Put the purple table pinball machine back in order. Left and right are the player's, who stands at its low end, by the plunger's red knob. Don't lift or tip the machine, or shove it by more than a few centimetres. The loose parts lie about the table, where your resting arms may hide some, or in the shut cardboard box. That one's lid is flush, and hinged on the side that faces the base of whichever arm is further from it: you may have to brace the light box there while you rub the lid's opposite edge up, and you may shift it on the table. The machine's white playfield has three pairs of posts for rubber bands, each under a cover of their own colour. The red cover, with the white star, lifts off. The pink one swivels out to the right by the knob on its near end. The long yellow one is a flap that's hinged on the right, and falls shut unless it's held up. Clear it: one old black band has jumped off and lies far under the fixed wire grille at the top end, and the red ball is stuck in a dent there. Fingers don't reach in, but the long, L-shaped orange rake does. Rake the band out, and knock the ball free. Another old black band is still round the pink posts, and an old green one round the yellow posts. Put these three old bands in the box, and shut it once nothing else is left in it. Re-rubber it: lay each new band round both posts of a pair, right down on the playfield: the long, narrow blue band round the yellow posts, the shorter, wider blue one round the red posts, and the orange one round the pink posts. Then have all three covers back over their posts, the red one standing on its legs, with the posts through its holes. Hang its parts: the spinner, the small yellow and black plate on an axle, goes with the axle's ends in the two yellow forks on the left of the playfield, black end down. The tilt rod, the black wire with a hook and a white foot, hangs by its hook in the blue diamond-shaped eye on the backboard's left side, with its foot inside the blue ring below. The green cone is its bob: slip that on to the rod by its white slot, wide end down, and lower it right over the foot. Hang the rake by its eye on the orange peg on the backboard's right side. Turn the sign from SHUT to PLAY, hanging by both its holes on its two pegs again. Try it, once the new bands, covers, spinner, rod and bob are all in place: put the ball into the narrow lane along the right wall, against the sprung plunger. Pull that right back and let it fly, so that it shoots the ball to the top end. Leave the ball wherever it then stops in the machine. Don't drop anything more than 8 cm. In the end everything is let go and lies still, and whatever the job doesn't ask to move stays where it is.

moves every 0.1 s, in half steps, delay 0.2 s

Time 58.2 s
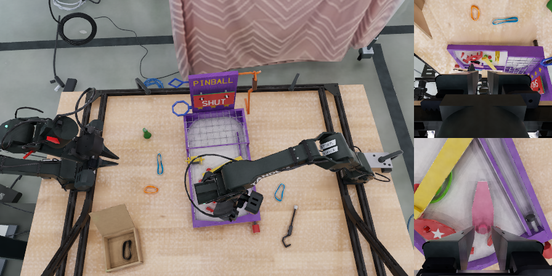C564 R514736315499600509591505458024 L433694330571570500501500600013

hold
hold
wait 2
R500500500500500500487
R500500500498500500487
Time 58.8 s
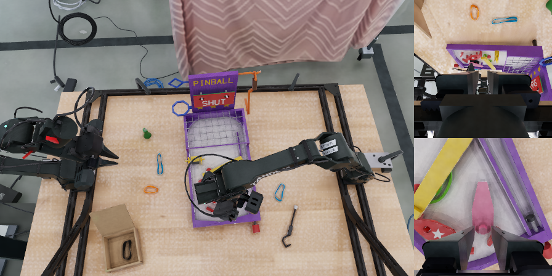C564 R514736315499600509591505458024 L433694330572570500500500600013

R508500498500486498492
R515502495502472498500
R527502492501450496500
R533502493501436494500
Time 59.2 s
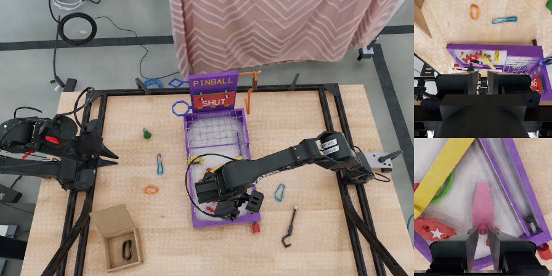C564 R515736314499600508593504464012 L433694330572570500500500600013

R538502498503428493500
R537502503503428495500
R538502507503428493500
R537500509501430494500
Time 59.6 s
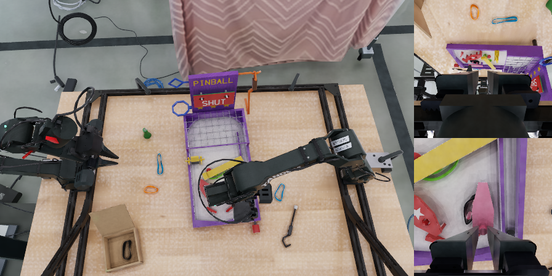C564 R522736314499600508600501507012 L433694330572570500500500600013

R534500516501430494500
R531500520503430495500
R527500523503428495500
R526500525503428495500
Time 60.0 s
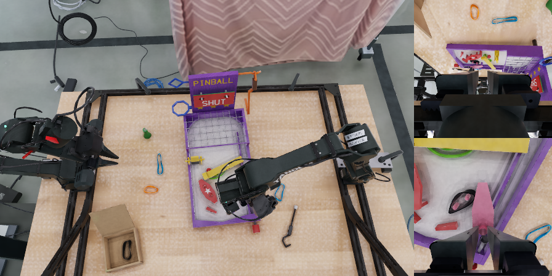C564 R529736316499600508585496553012 L433694330572570500500500600013

R522498530503430493500
R519498533503432493500
R513498524501448496500
R508498517500464498500
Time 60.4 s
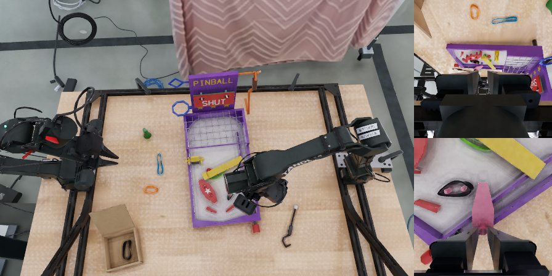C564 R533735320499600508554493584012 L433694330572570500500500600013

R504500507500486500500
hold
hold
hold
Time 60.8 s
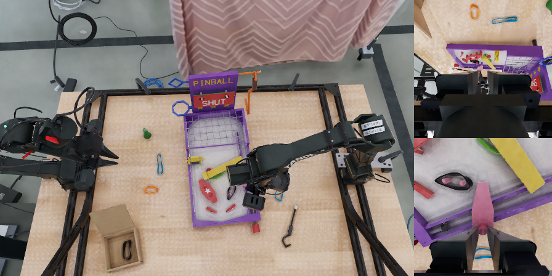C564 R535735324499600508529492596012 L433694330572570500500500600013

hold
R502500500500498500512 L516506497500496500522
R500500500500500500512 L530512496498490500522
R502480498500500500508 L564528491495476505514
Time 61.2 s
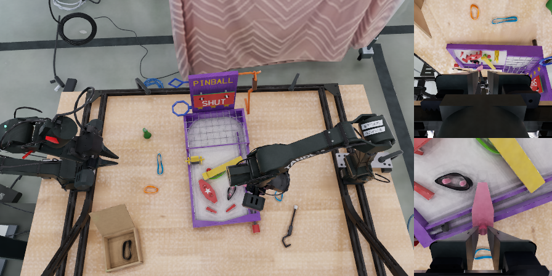C564 R535735324499600508529492595012 L433694330572570500500500600013

R502462498 L589540488493466507500
R508450498492514502500 L605546483491460508500
R514446497486530503500 L607546486491458508500
R526454499475554505500 L609548482492460510500
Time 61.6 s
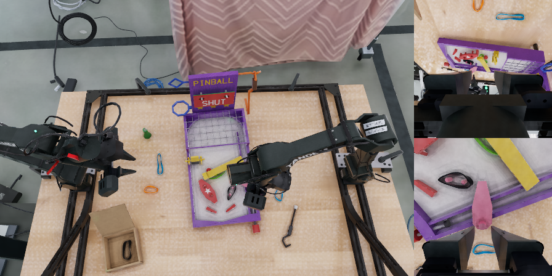C564 R536731324499600508530493595024 L447700328568572510483503598034

R535462501467570507500 L611546482491460508500
R544468503461584508500 L610546480489460508500
R542464504461588508500 L610546480489460508500
R542464506461590508500 L610546480492460510500
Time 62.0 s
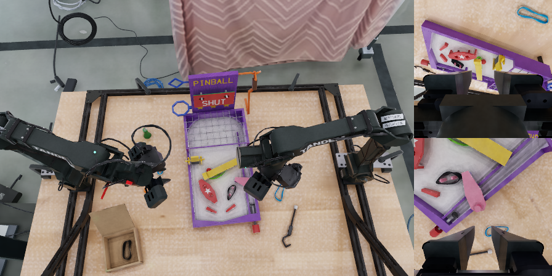C564 R541722324495600491565510576024 L469711324557579523456506589035

R542462508459588508500 L611544482491460508500
R542462508459588510500 L609546482491460508500
R544462507461590508500 L608546480492460510500
R542464508461590508500 L598540482492464510500
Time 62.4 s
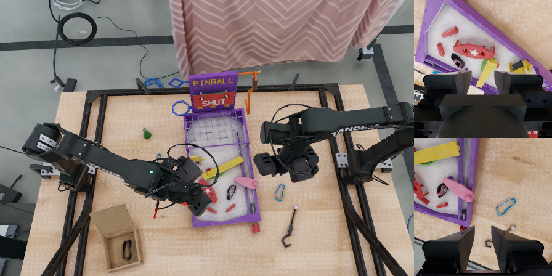C564 R550714326478594473594528518024 L491721320544584532432507573035

R543462510461588508500 L587536484491468508500
R543462510459588510500 L559526490495478505500
R543462510461590510500 L539516492496484503500
R543464510459590508500 L518508496498494500500
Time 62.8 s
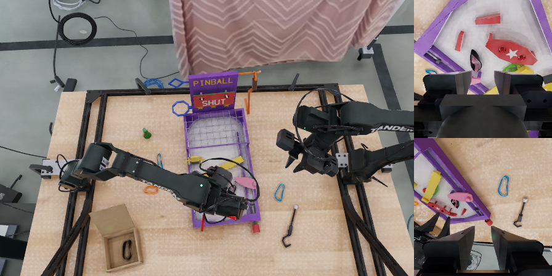C564 R559707328454584471583529452024 L510729317530588537416506555035

R543462512461588508500 L506502499
R541466512463582508500
R537468513467578509500
R527478511477556507500
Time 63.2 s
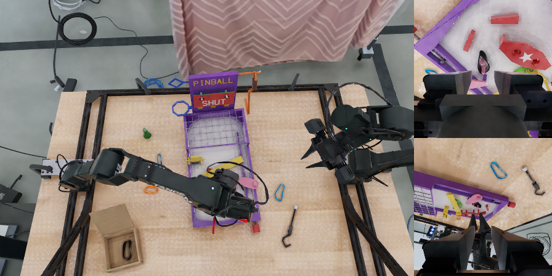C564 R567699329435574485536513407024 L513731316528588538414506551035

R518484509485536505500
R507494503494514501500
R502494502
hold
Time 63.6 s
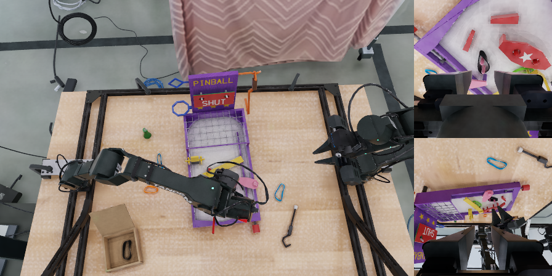C564 R573695331429570499501499400024 L513731316528588538414506551035

hold
hold
hold
L505516505
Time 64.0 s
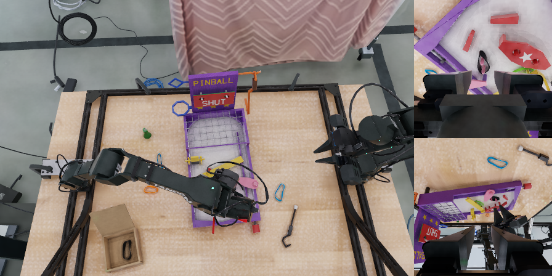C564 R573694332428570500500499400024 L513731316528588538414506551035

L511532512
L512544518500500502500
L512546520
L509530513503498505500
L503516504506498511500
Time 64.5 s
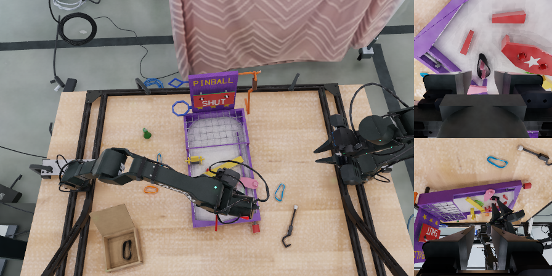C564 R573694332428570500500499400024 L515737319528588538414506551035

L500504500506498507500
hold
hold
hold
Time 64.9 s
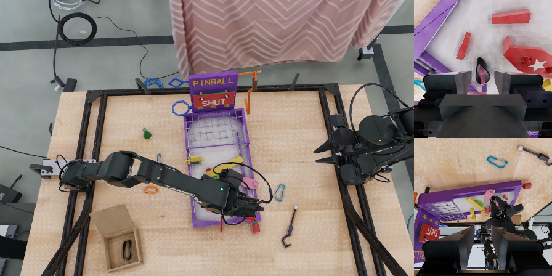C564 R573694332428570500500499400024 L515740319523588540414500550035

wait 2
L500502500500500500494
L500500500500500500494
L500500500500500500488
L500500500500500500488
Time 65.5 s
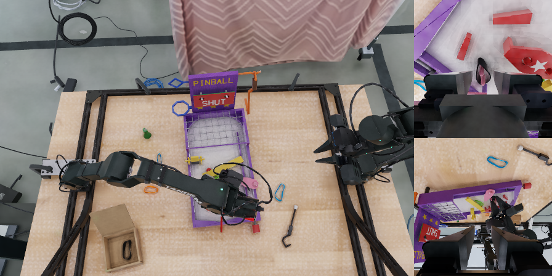C564 R573694332428570500500499400024 L515740319524588541414500550032

L502500500500500500488
L500500500500500500488
L500500500500500500494
L500500500500500500494
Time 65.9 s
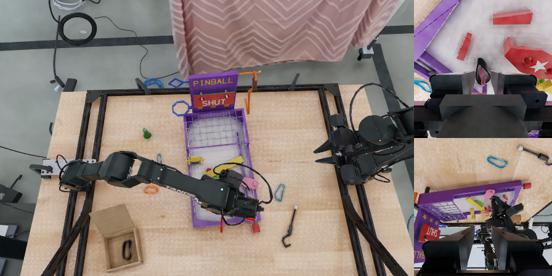C564 R573694332428570500500499400024 L515740319523588541414500550023

L500500500500500500494
L500500500500500500504
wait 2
L500482500
L500464498
L497450495
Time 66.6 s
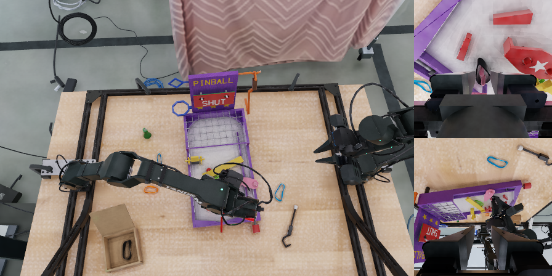C564 R573694332428570500500499400024 L515740319524588541414500550023

L494444493
L472460481498492498500
L449480472496486499500
L416490456491478498500
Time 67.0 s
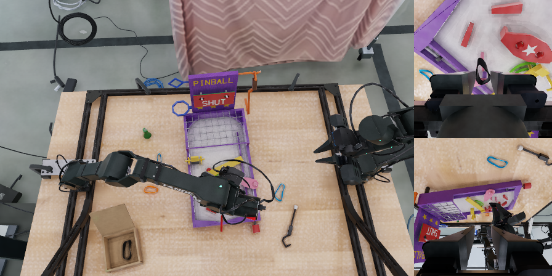C564 R573694332428570500500499400024 L514731318523588541413500549023

L395490444489472498500
L381488436489468498500
L381490435489468498500
L381488438489468498500
